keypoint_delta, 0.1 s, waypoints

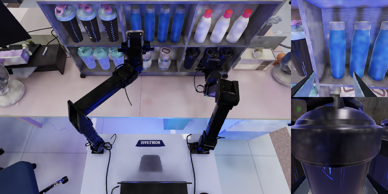R 416 799 708, 7 -9 99, 100 0 -7, 78. L -50 527 605, -5 0 100, 100 0 5, 61. Camera 952, 0 88 47, 100 1 0

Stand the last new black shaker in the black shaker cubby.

R499504515541504496458503503 L500500501504501499495501499
